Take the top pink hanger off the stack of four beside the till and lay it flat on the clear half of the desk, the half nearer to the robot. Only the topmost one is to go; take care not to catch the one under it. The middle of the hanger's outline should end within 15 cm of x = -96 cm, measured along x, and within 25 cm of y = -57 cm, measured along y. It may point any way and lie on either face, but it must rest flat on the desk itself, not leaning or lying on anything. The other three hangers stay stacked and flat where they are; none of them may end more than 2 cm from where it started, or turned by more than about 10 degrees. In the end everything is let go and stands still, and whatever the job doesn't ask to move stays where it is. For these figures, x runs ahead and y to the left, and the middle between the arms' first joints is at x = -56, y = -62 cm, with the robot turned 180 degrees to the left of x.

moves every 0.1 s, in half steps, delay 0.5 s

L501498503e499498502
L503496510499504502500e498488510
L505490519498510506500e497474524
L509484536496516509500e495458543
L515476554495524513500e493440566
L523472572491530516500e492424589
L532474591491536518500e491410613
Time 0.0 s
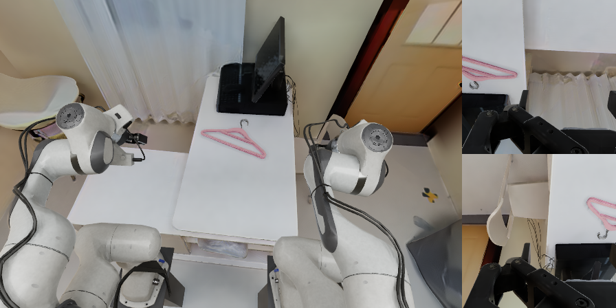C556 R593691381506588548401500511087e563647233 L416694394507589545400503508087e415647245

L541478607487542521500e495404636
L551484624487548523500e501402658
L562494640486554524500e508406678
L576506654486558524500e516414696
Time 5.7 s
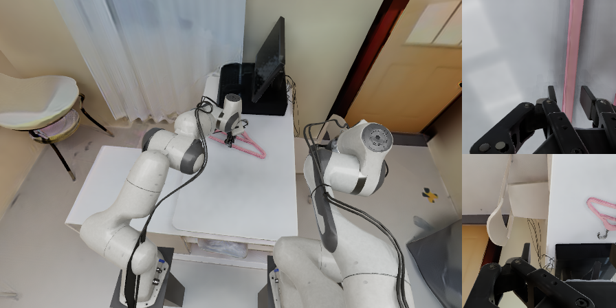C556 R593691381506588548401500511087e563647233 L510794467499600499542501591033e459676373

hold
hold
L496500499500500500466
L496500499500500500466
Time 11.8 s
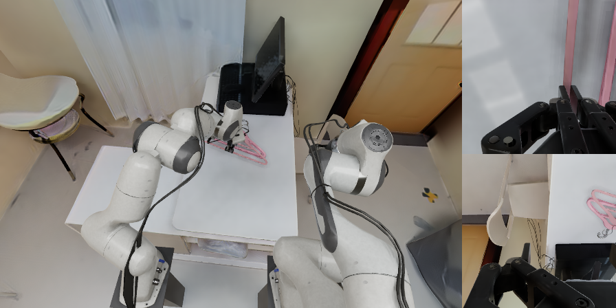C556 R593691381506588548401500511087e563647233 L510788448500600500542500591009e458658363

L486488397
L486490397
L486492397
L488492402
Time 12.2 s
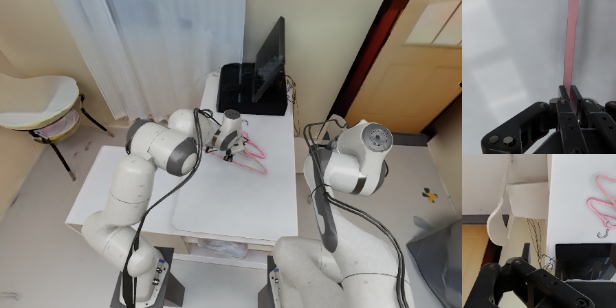C556 R593691381506588548401500511087e563647233 L509788434499600500542501591009e456650357

L488494400
L488494400
L489492405
L490498407
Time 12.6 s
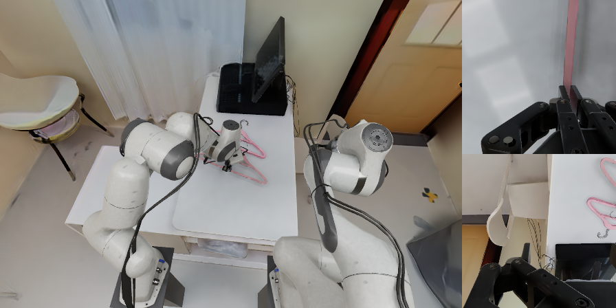C556 R593691381506588548401500511087e563647233 L507789420499600499542501591009e455644351

L491500416
L494500431
L495504442
L498504456
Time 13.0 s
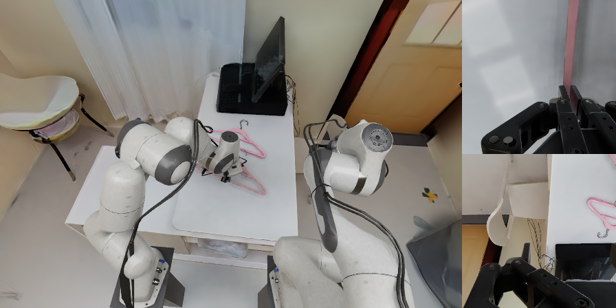C556 R593691381506588548401500511087e563647233 L506790405499600499542501591009e455640346

L499504465
L502500475
L503500482
L506500485
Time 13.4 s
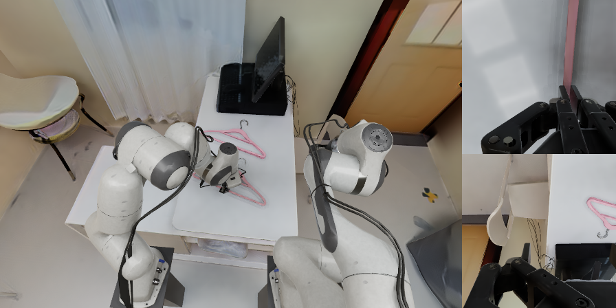C556 R593691381506588548401500511087e563647233 L504793393499600499542501591009e455638342

L507502488
L508502490
L510504491
L509506493
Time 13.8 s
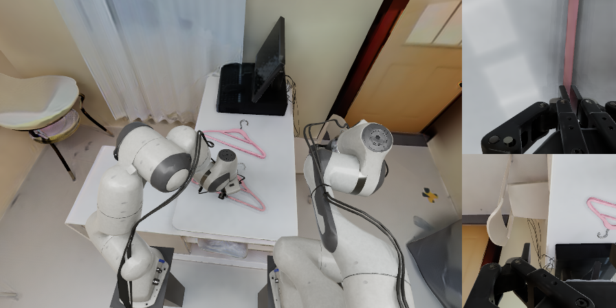C556 R593691381506588548401500511087e563647233 L503795388499600499542501591009e456638341

L510506496
L509506499
L510506502
L512504503
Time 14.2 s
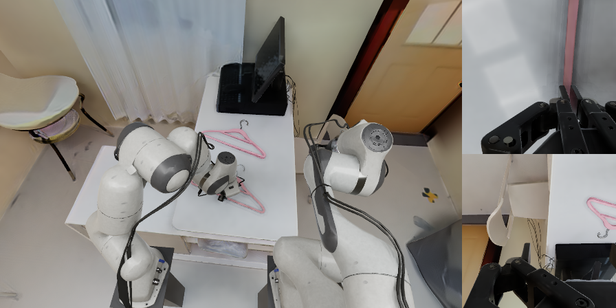C556 R593691381506588548401500511087e563647233 L503796386499600499541501591009e456638341

L512504503501502498514
L512502503501502498513
L512502503501502498513
L509502504501502498512
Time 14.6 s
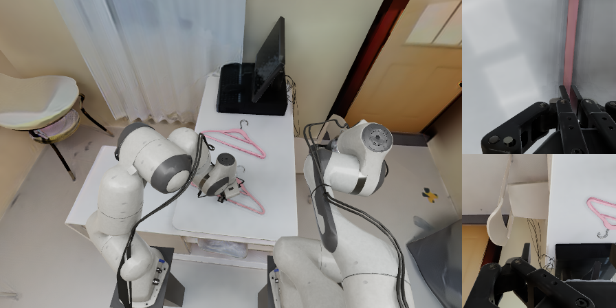C556 R593691381506588548401500511087e563647233 L502797385499600499542501591009e456638341

L507502505
L503502503
L502502505
L502502505
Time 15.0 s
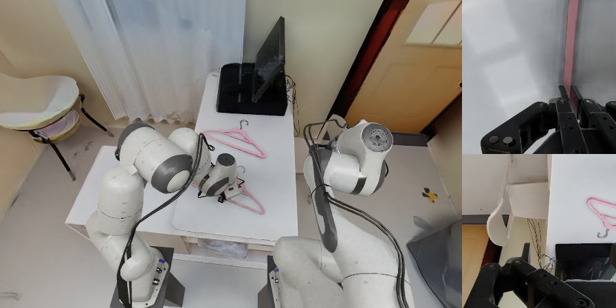C556 R593691381506588548401500511087e563647233 L503797385500600500542500591014e457638341

L502502505
hold
hold
hold
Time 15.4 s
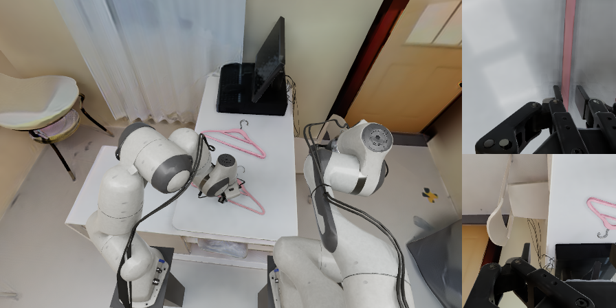C556 R593691381506588548401500511087e563647233 L504797384500600500543500591022e457638341

L501472498
L499444497
L498396499499500502540
L493356495499500502540
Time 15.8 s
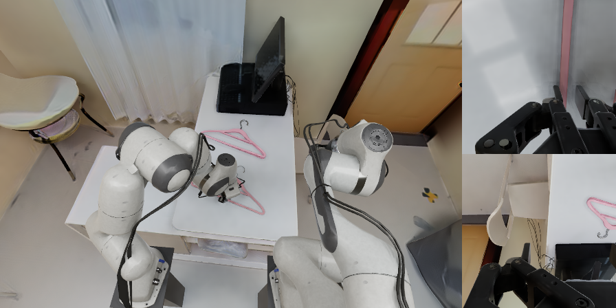C556 R593691381506588548401500511087e563647233 L504797385501600500542500591022e457638341

L490372494499498502540
L486404488499498502540
L480448481497498501540
L477480476497498503538
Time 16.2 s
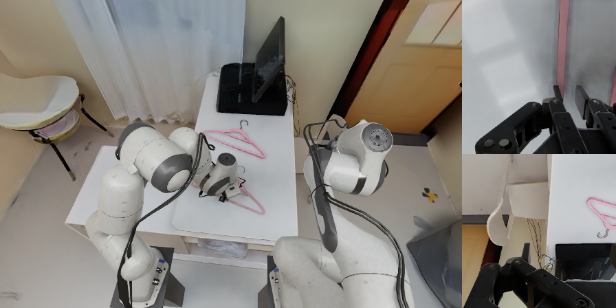C556 R593691381506588548401500511087e563647233 L505796386501600500542499591023e456637340

L478494474497498503529
L481496477497498503521
L488492482497500501512
L494488489
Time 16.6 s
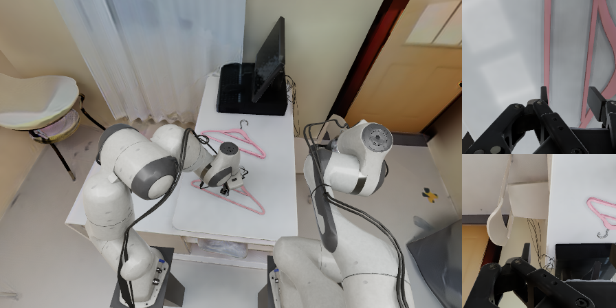C556 R593691381506588548401500511087e563647233 L507780388501600502543498590054e449631333

L499488493
L501490498
L501496498
hold
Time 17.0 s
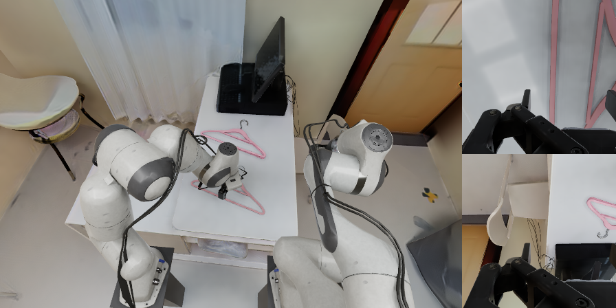C556 R593691381506588548401500511087e563647233 L504780386500600501542499591085e447630332

L503504499
L502504501
L504504501
L504504501
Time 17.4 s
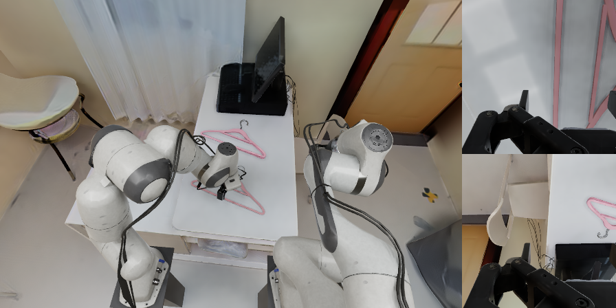C556 R593691381506588548401500511087e563647233 L503778385500600501542500591087e446629330

L504504501
L504504501
L503504503
L503504503
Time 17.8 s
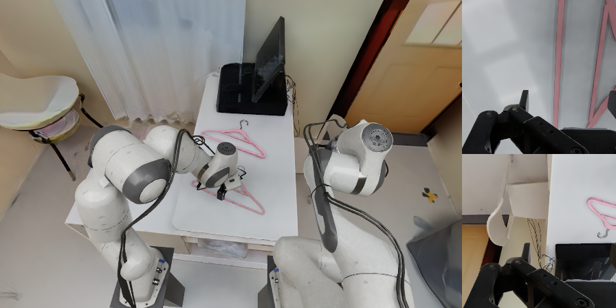C556 R593691381506588548401500511087e563647233 L503778385500600500542500591087e446628330

L503504503
L503504503
L503504503
L503502503
L503502503
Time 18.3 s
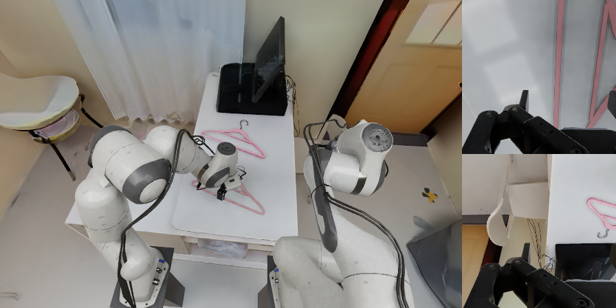C556 R593691381506588548401500511087e563647233 L503778385500600500542500591087e446628330

L505500504
L505500504
L503500503
hold
hold
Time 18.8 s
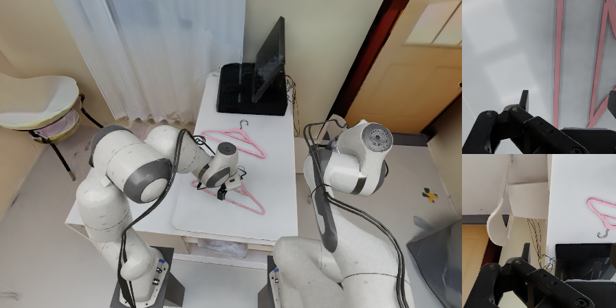C556 R593691381506588548401500511087e563647233 L504778385500600500542500591087e446629330

done
